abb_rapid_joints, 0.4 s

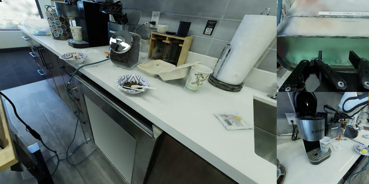R joints 5 46 3 -61 -9 137 13, 880 92 195, 50 -1 -87, 3 100 0, 64. Camera 207 -673 282, 64 52 -56, 67 -73 10
MoveAbsJ [5.2,45.9,2.6,-61.3,-8.8,136.6,12.5], vmax, fine, tool0;
g_MoveTo 64.2;

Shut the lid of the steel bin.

MoveAbsJ [5.3,32.1,0.4,-76.3,-12.9,151.8,15.9], vmax, fine, tool0;
g_MoveTo 63.7;
